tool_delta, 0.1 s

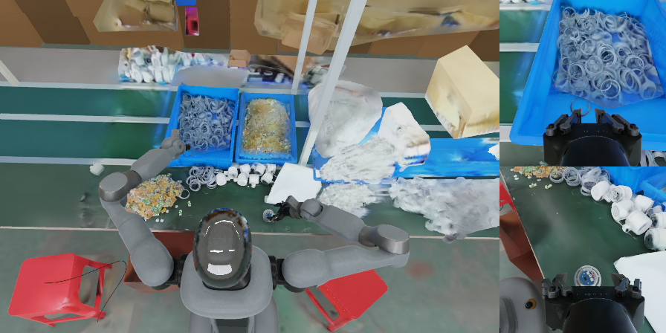R 143 1335 574, -53 79 32, 51 0 86, 79. L -338 1275 942, 1 80 60, 100 0 -1, 25. Camera 1427, 2 84 54, 100 -2 0

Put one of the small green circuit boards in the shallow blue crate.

R508499491500500500501 L501500480499502502501
